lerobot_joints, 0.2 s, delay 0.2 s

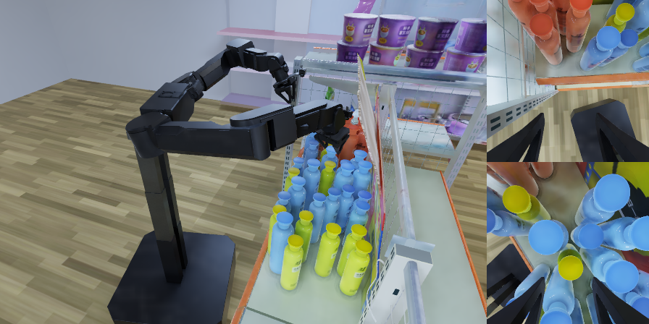R joints -105 22 102 -68 -104 3 69, 705 -75 243, 25 24 -94, 73 -68 2, 51. L joints 116 -56 -98 114 104 42 -69, 561 237 295, 45 -14 -88, -29 -96 1, 54. Torso joints 40. Base. Camera 497 -962 770, -10 82 -56, 99 12 0
{"right_j1.pos": -104.9, "right_j2.pos": 22.4, "right_j3.pos": 102.5, "right_j4.pos": -67.8, "right_j5.pos": -104.3, "right_j6.pos": 3.0, "right_j7.pos": 68.9, "right_grip.pos": 51, "left_j1.pos": 115.7, "left_j2.pos": -55.7, "left_j3.pos": -98.2, "left_j4.pos": 114.4, "left_j5.pos": 103.8, "left_j6.pos": 41.7, "left_j7.pos": -69.3, "left_grip.pos": 54, "t1.pos": 40.0, "forward.pos": 0.0, "left.pos": 0.0, "turn_left.pos": 0.0}

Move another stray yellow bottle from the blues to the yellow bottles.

{"right_j1.pos": -104.6, "right_j2.pos": 22.4, "right_j3.pos": 102.5, "right_j4.pos": -67.2, "right_j5.pos": -104.7, "right_j6.pos": 3.0, "right_j7.pos": 68.9, "right_grip.pos": 51, "left_j1.pos": 116.9, "left_j2.pos": -55.7, "left_j3.pos": -98.9, "left_j4.pos": 114.6, "left_j5.pos": 104.1, "left_j6.pos": 41.6, "left_j7.pos": -69.2, "left_grip.pos": 56, "t1.pos": 40.0, "forward.pos": 0.0, "left.pos": 0.0, "turn_left.pos": 0.0}
